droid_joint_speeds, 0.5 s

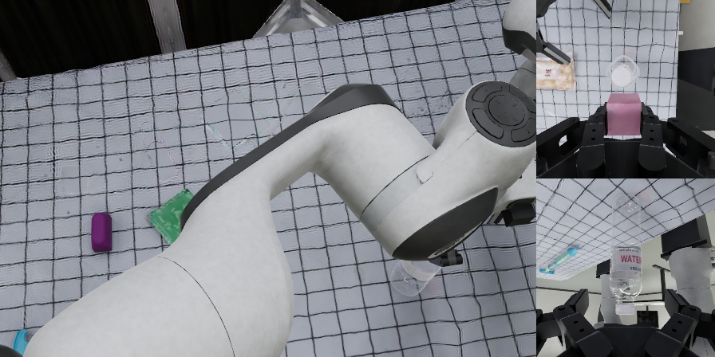R joints -31 23 8 -107 18 76 -25, 404 -329 205, -58 63 -53, -73 -68 0, 85. L joints 0 16 -58 -108 14 116 -17, 348 -236 286, 0 -1 -100, -100 3 0, 30. Camera 121 15 1109, 38 -7 -92, -18 -98 0

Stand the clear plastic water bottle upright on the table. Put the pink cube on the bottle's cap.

[-0.02, 0.05, -0.01, 0.28, -0.01, -0.23, 0.05, 0.00, 0.00, 0.00, 0.00, 0.00, 0.00, 0.00, 0.00, 1.00]
